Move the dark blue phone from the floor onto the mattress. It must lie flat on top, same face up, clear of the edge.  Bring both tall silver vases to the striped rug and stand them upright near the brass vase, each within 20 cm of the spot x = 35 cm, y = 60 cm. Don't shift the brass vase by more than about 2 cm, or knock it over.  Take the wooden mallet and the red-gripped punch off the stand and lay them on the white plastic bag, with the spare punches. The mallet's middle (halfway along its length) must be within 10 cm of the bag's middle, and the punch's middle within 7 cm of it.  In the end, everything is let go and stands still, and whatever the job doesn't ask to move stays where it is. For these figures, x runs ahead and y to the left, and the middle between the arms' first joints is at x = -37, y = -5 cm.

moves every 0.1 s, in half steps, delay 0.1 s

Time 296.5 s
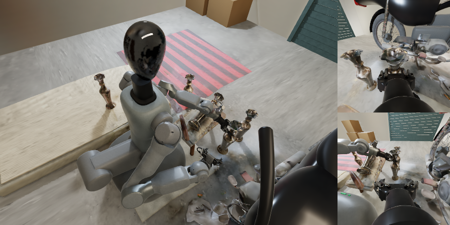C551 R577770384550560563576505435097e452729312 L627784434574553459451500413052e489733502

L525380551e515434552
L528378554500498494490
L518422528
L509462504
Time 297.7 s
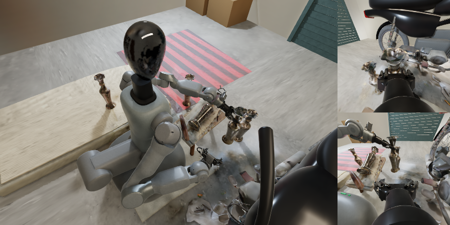C551 R577770384550560563576505435097e452729312 L631762445576551460453500412052e491722511

hold
hold
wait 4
L507458523500498500490
L514416548499496498490
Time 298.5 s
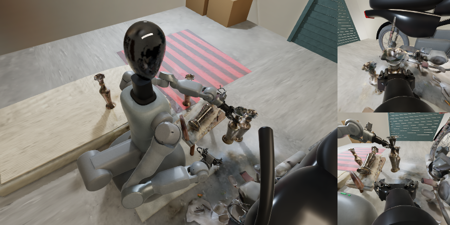C551 R577770384550560563576505435097e452729312 L631761445576552460453500412052e491721512

L525388566501494496490
L523394566e509422539
L518410563500496500490e509412539
L522416577
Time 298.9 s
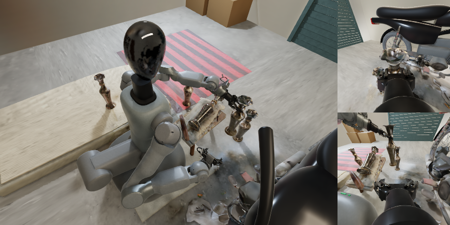C551 R577770384550560563576505435097e452729312 L635740456578550462456500410052e492710518

L523426587
L524430591500496500490
L523444587e502426520
L521458579e501426516
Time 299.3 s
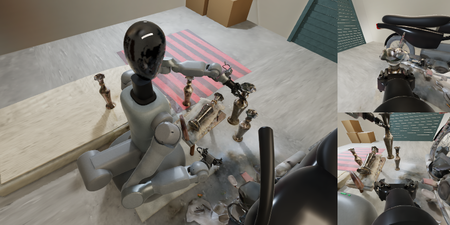C551 R577770384550560563576505435097e452729312 L639725472578550463457501410052e493697523

L518470576
L511486553
L512488557
L514490563501502502490e508460498
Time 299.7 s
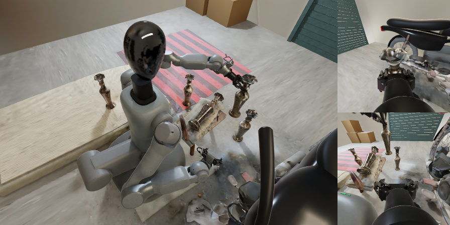C551 R577770384550560563576505435097e452729312 L642719483578550463457501410052e493687524

L519486582e511454495
L514490565
L507504560
L504510563
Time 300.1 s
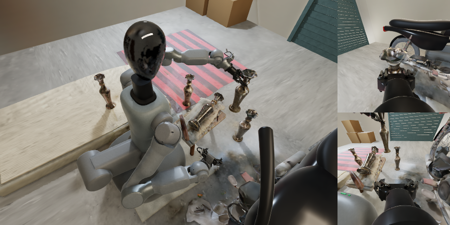C551 R577770384550560563576505435097e452729312 L644717495578550463456501410052e495681524

L506508586
L506502565
L496508557
L489514557498498501490e495492505
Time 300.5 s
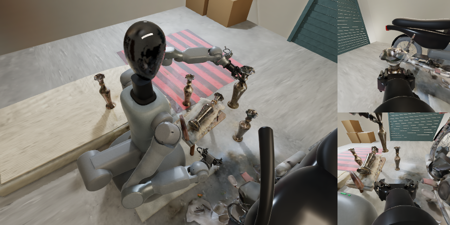C551 R577770384550560563576505435097e452729312 L645718506578551463456501410052e496680523

L485520579498492501490
L488514566501492502490
L485514558500494500490
L480518555500494500490
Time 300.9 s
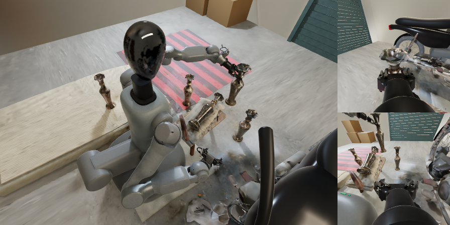C551 R577770384550560563576505435097e452729312 L642721517579550465459501409052e494680525

L474526578499490502490
L482522559499492502490
L481520549500494500490
L474522553500492500490
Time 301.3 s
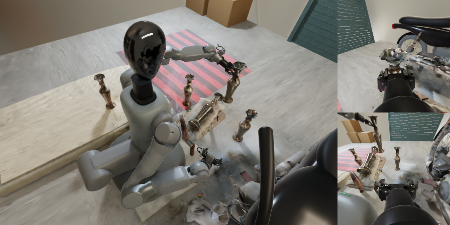C551 R577770384550560563576505435097e452729312 L639724528580550468462501407052e491681527

L466530572499490502490
L479522550499492502490
L479520543498492501490
L471524552498492501490
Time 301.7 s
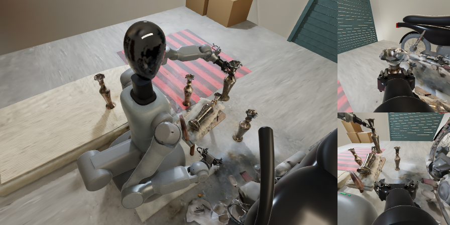C551 R577770384550560563576505435097e452729312 L634728538582550472467501406052e487683529

L463530569498490501490
L474520549500492500490
L475520544501492502490
L470524548498492501490
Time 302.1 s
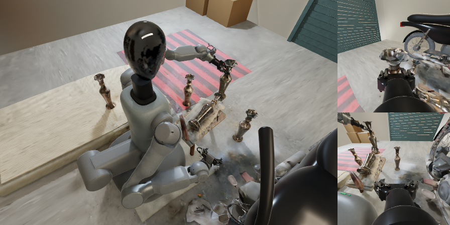C551 R577770384550560563576505435097e452729312 L628732548583550477472501404052e482685532

L461532561498488501490
L472524548499490502490
L476516538500492500490
L471520544499492498490
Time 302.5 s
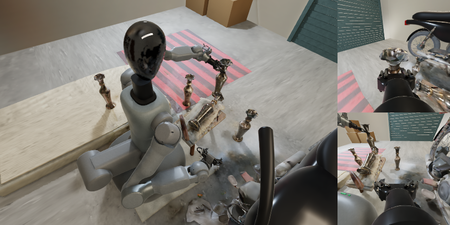C551 R577770384550560563576505435097e452729312 L622737558584551482478501402052e477686534

L460530563498488501490
L472524548499490502490
L475518543498492501490
L466522549498490499490
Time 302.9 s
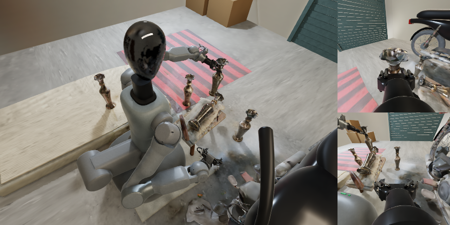C551 R577770384550560563576505435097e452729312 L617741566585550486483501401052e473688536

L455532567498486501490
L468524549501490502490
L476518538500492500490
L468522547499490498490
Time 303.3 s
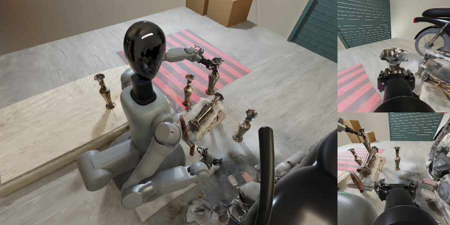C551 R577770384550560563576505435097e452729312 L611745575586550492490501401052e468690537

L454534563498486501490
L467524545499490502490
L474516541498490501490
L468520549498488499490
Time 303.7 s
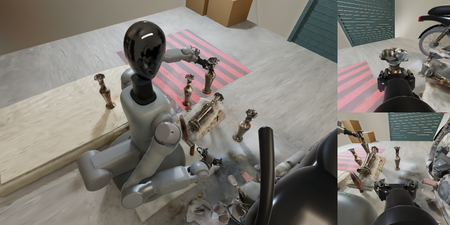C551 R577770384550560563576505435097e452729312 L604750584586551497496501400052e465692538

L453532568500486500490
L463526552501490502490
L469520546500490500490
L466524549500488500490e487522499
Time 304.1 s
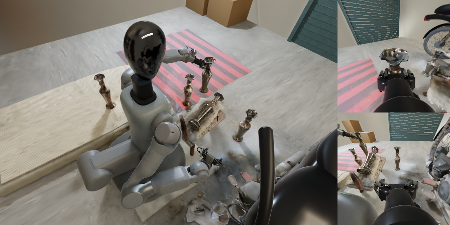C551 R577770384550560563576505435097e452729312 L598754593586550503503501400052e462694538

L454534563499484502490
L464522548498488501490
L467520545498488501490
L464524550498486499490
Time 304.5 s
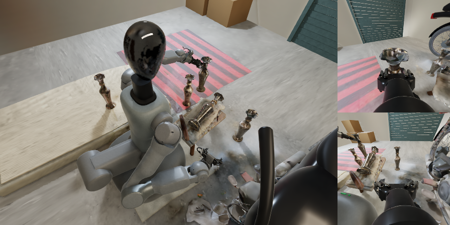C551 R577770384550560563576505435097e452729312 L592759601586551509510501401052e460697538

L454534563500484500490
L463526546501488502490
L465522545500488500490
L462526550498484499490
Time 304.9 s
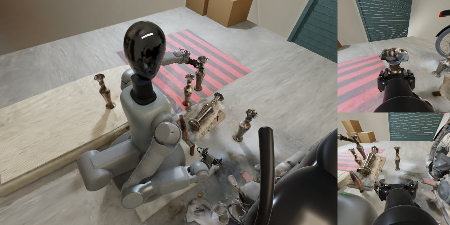C551 R577770384550560563576505435097e452729312 L585764610585550517518501402052e459699538

L451538560498482501490
L464526541499488502490
L466522541501486502490
L461528546500482500490
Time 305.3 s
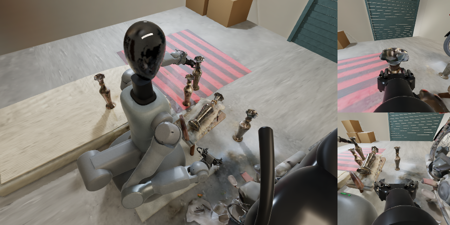C551 R577770384550560563576505435097e452729312 L578769619583550524528501404052e458702537

L449540554498478501490
L460528541498484501490
L463526538500480500490
L458534541500472500490
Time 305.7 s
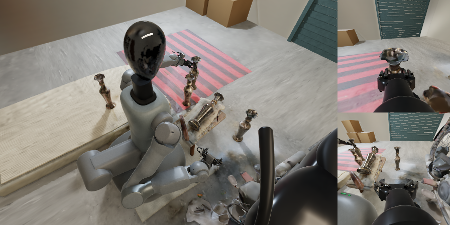C551 R577770384550560563576505435097e452729312 L572774627579550535540501408052e457704536

L461536530499478502490
L462540521498476501490
L463544523499466498490
L465562514498472501490
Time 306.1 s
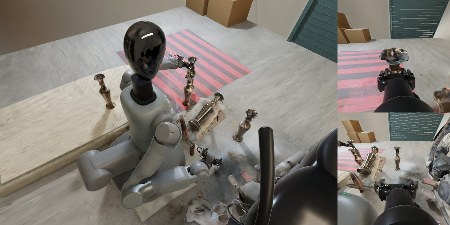C551 R577770384550560563576505435097e452729312 L564781634571550550558501418052e454708536

L477558507498482501490
L484546509500486500490
L479538512501488502490
L479524512501492502490
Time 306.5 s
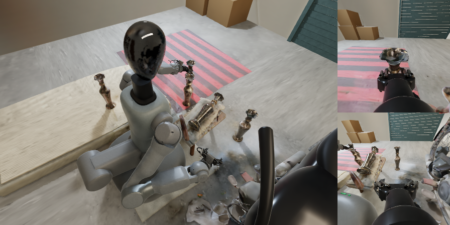C551 R577770384550560563576505435097e452729312 L561791635564550559567500426052e455713533

L486520510
L490520509
L489524505499496502490
L487520506
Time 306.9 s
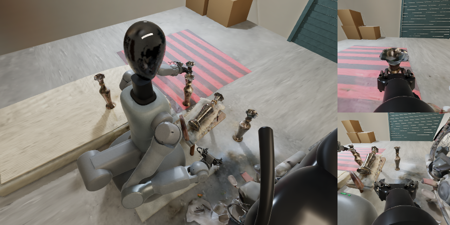C551 R577770384550560563576505435097e452729312 L560795636563550560569500428052e458715532

L488516508
L489516505
L487516506
L489516505
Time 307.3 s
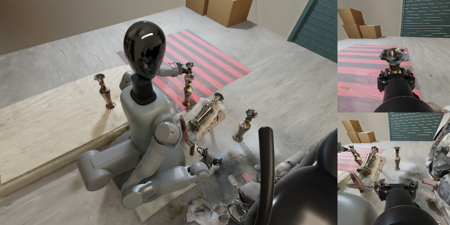C551 R577770384550560563576505435097e452729312 L560798636562550560570500428052e460716531

L490514507
L489512505
L487512504
L487512504
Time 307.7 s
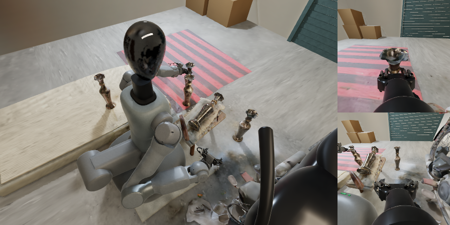C551 R577770384550560563576505435097e452729312 L560798636562550561570500429052e462717530

L488512501
L488512501
L488512501
L488512501
L488510501
L490510501
L490510501
L490508501
L492508500501498502540
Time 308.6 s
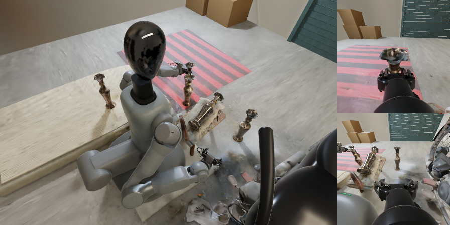C551 R577770384550560563576505435097e452729312 L560798637562550561570500429052e462717530

L492508500501498502540
L496506499500500500540
L508494498499500498521
L508492500499500498507
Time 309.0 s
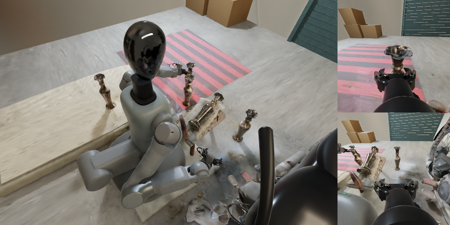C551 R577770384550560563576505435097e452729312 L557800637560551561571501429093e461718530

L510494497
L506496498
hold
hold
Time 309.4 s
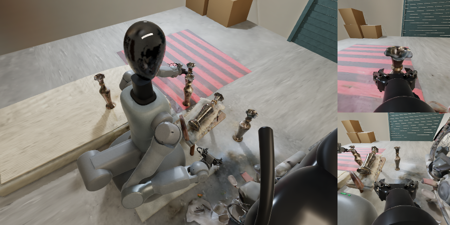C551 R577770384550560563576505435097e452729312 L558799637561551561571501429096e459717531

L484486488
L464472475
L453462468
L465458458500506500500
L471438456499516498500
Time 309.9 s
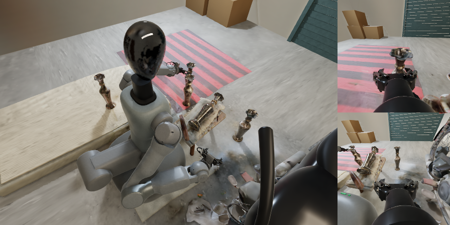C551 R577770384550560563576505435097e452729312 L550793634560550562572501430096e444712535

L464426460498520501500
L470408475500522500500
L492394479499524498500
L505390495500522500500
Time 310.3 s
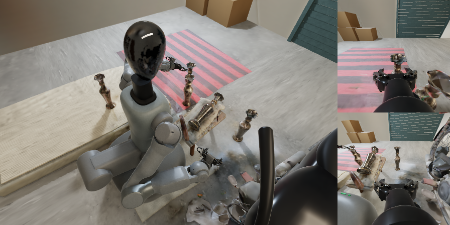C551 R577770384550560563576505435097e452729312 L543777628568550553561500421096e427701538

L514390506500522500500
L512432507501512498500
L497478511
L492508502
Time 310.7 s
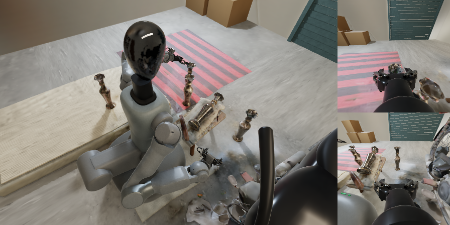C551 R577770384550560563576505435097e452729312 L546759628575549544551500414096e423694539

L496506501
L496504501
L496504501
L496504501
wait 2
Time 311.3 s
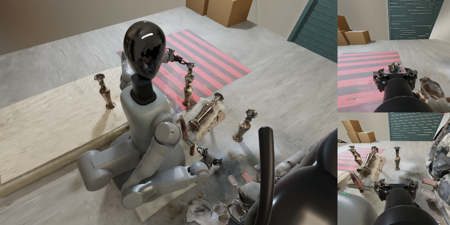C551 R577770384550560563576505435097e452730312 L545760628574550545551500414096e423695539

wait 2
R506504500e503506503
R523514506504504499500e513522509
R545528512508510500500e528540519
R565542523513512501500e544560529
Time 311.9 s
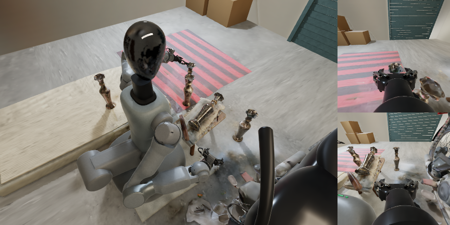C551 R581771385552558562574505433097e455733314 L545760628574550545551500414096e423695539

R582556539515514502500e562574541
R595568556516514504500e577582551
R600574580514512504500e592582561
R606574603512510505500e605578570
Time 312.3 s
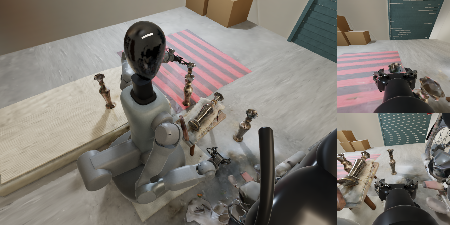C551 R599782393559552562567512427097e468748323 L545760628574550545551500414096e423695538

R607570626510506505500e618570577
R605560643505502503500e626558583
R602548654e630544586
R597532657498496501500e631528587
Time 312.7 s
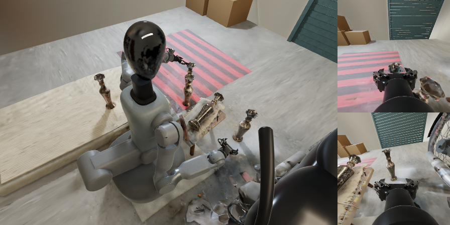C551 R623793418562549562563517424097e492761339 L545760628574550545551500414096e423695538

R591520651493496496500e626512585
R585506636488496493500e618498579
R574492622488496493500e608488571
R566484600487498491500e592482561
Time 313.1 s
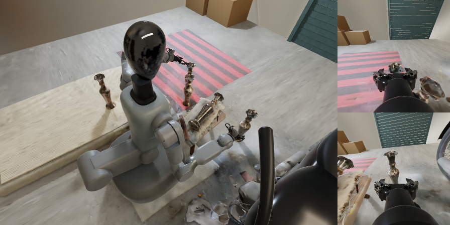C551 R643794447563550560564510424097e517763355 L545760628574550545551500414096e423695538

R553486576488498493500e574480549
R538488554490498495500e554482537
R523492531493498496500e533488520
R506502513e513496509
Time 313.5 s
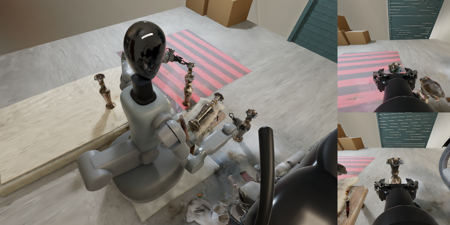C551 R654790461565550557565501424097e531760364 L545760628574550545551500414096e423695538

R501506502
hold
hold
hold
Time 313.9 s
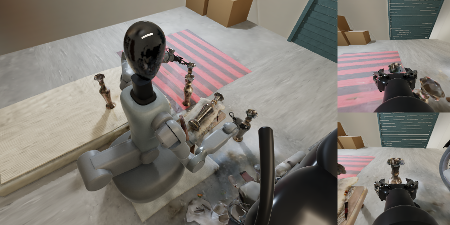C551 R654791461565551556566499424097e533759366 L545760628574550545551500414096e423695538

hold
R516502514
R533506528
R540510537
R535522536e549474517
R532526531e546474510
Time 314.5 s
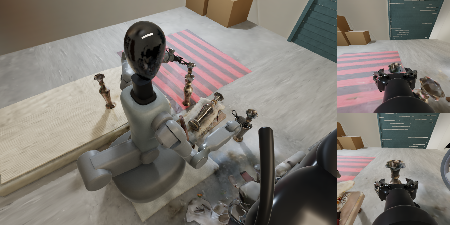C551 R661791467565550557565500424097e539756370 L545760628574550545551500414096e423695538

R528526517
R522522512
R511512509
R507510510e522486496
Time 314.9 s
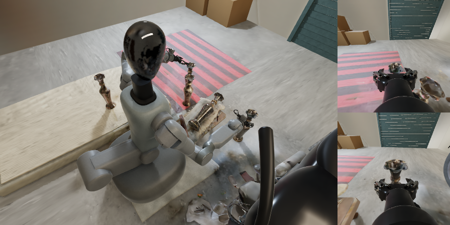C551 R666795471565551556565499424097e546752373 L545760628574550545551500414096e423695538

R510510512e526484495
R514510504
R511510503
R507508504
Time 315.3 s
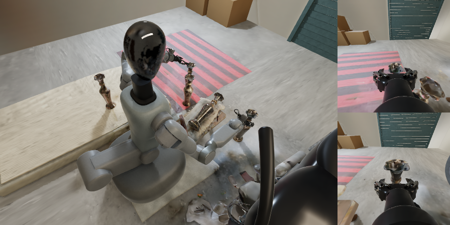C551 R668797473565551556566499425097e549750373 L545760628574550545551500414096e423695538

R507506509
R505506509e518488497
R507506509e519486495
R506506498
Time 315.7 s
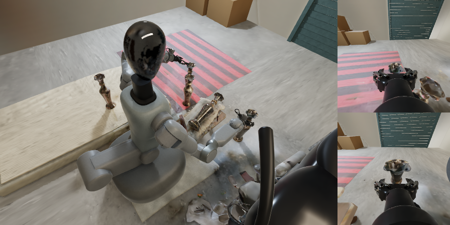C551 R670797475565551557566500425097e551748374 L545760628574550545551500414096e423695538

R503504495
hold
hold
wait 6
R500500500500500500460
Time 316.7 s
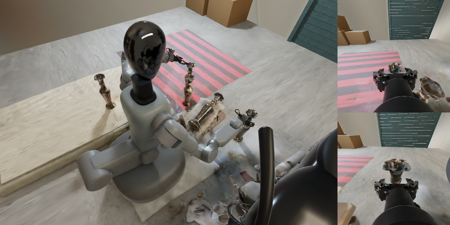C551 R670798475565551556566499425097e552748374 L545760628574550545551500414096e423695538

R501500502500500500460
R500500500500500500460
R500500500500500500460
R501500502500500500460
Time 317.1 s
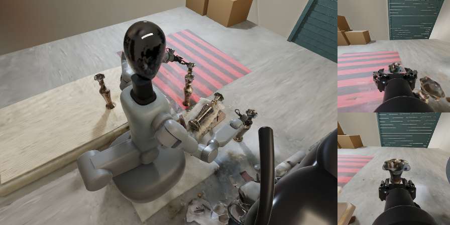C551 R670798474565551556566499424054e552748374 L545760628574550545551500414096e423695538

R499500502500500500460
R499500502500500500460
R499500502500500500460
R496478501
